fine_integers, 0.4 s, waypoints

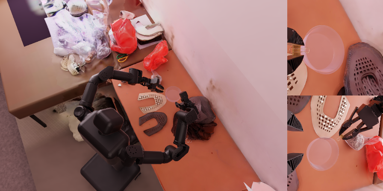R 596 -202 206, 26 59 -77, 94 -33 7, 43. L 642 4 88, 46 -59 -67, -86 -48 -17, 19. Camera -132 -471 1754, 34 30 -89, 66 -75 0
59575,-20227,20567,-21558,-15759,-8449,4304,64196,396,8751,22283,-14237,11128,1888

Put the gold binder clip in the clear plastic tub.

59586,-20217,20562,-21572,-15757,-8449,4410,70882,-7917,6396,23750,-10423,13871,0
